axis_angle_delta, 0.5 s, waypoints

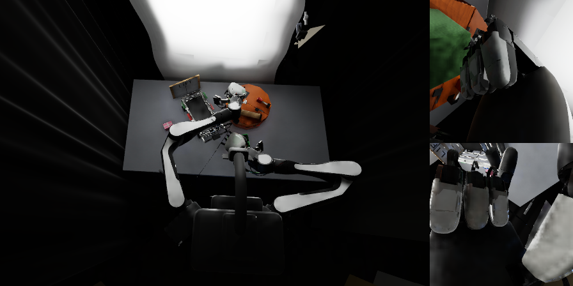R 282 -57 170, 0 0 -100, -64 -77 0, 49, tips 30 112 76, 32 39 82, 25 75 10, 40 75 -2, 55 74 -17. L 562 -26 114, -4 -34 -94, 99 -13 0, 85, tips 28 -131 72, 31 -19 78, 16 -73 11, 30 -72 -4, 44 -72 -18. Camera -34 59 1192, 31 0 -95, 5 -100 2

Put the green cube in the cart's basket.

right position: 0.0 0.0 0.0; gripper: 5.5; thumb: 0.0 -0.1 0.0; index: 0.0 0.1 0.0
left position: 0.0 0.0 -0.1; rotation: 0.06 0.77 -0.64 0.1; gripper: 4.2; thumb: 0.5 1.8 0.0; index: 0.3 -1.5 -0.2
